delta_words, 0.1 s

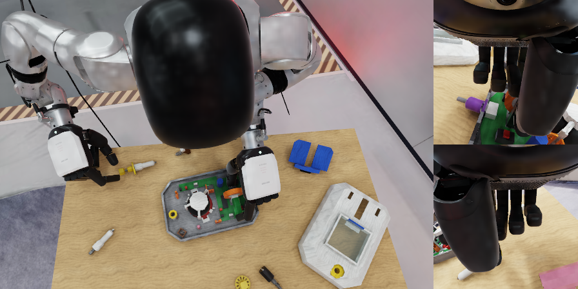R -269 667 218, 55 84 3, 21 -11 -97, 31, tips 5 92 209, -10 170 199, -14 78 131, -32 80 122, -51 87 115. L 49 670 139, -62 76 -19, -22 6 97, 68, tips -51 -72 187, -71 -195 182, -50 -79 119, -66 -79 108, -83 -84 96. Camera 895, 0 92 40, 100 0 0

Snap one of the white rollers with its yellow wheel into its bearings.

R away 3 tipaway 0 open 8t500501500m500500500r500500500 L right 0 close 24t500500500i500500500r500500500l500500500
